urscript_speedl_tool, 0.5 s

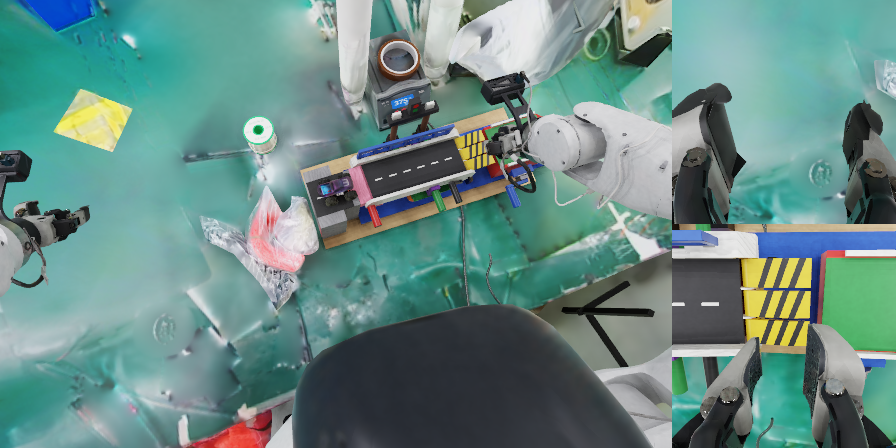R 315 875 362, -20 91 36, 94 7 33, 28. L -457 760 187, -3 87 50, 100 -1 8, 66. Camera 1044, 0 98 22, 100 0 0

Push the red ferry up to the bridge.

speedl(in_tool([0.035, 0.102, 0.000, -0.04, 0.24, -0.03]), a=5) # right
rq_move(187) # right
speedl(in_tool([0.000, 0.000, 0.000, 0.00, 0.00, 0.00]), a=5) # left
rq_move(115) # left
